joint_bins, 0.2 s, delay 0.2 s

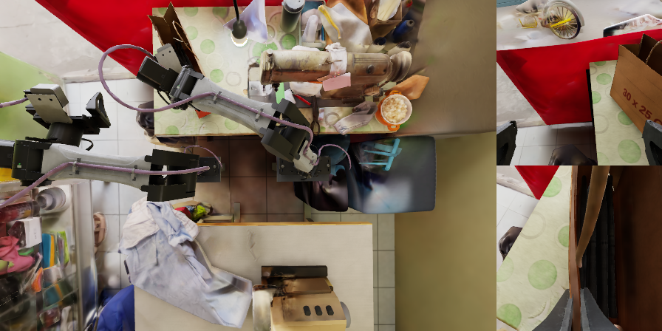R joints 63 119 104 -43 20 31, 288 220 229, 53 29 -80, 45 -89 -2, 4. L joints 82 68 71 -70 65 73, 181 419 381, 92 4 -39, -1 -99 -12, 88. Camera 11 2 881, -1 0 -100, -1 -100 0

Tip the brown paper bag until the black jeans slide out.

120 121 128 127 108 140 0 128 128 128 128 128 128 254
